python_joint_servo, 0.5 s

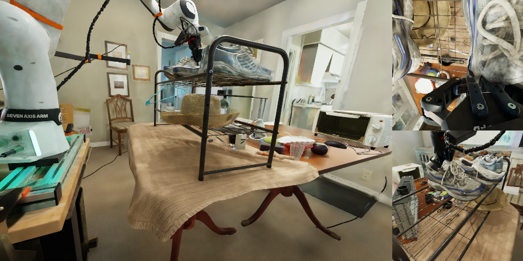R joints 2 22 26 -79 -26 100 33, 657 200 406, 13 -22 -97, 6 97 -22, 11. Camera 206 -653 262, 46 86 -23, 89 -46 6
arm.servo_j([0.043, 0.391, 0.453, -1.374, -0.460, 1.749, 0.577])
arm.gripper.move(0.011)

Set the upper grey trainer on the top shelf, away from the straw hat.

arm.servo_j([0.057, 0.436, 0.455, -1.318, -0.456, 1.722, 0.582])
arm.gripper.move(0.000)
